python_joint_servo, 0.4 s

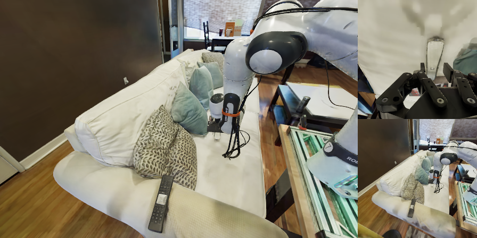R joints 4 62 -28 -122 -3 180 75, 423 -309 110, -9 -41 -91, 98 10 -14, 41. Camera 384 480 766, 32 -73 -60, -92 -38 -2
arm.servo_j([0.078, 1.080, -0.496, -2.131, -0.047, 3.138, 1.306])
arm.gripper.move(0.041)

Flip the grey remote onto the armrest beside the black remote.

arm.servo_j([0.180, 1.400, -0.558, -1.962, 0.039, 3.288, 1.422])
arm.gripper.move(0.076)
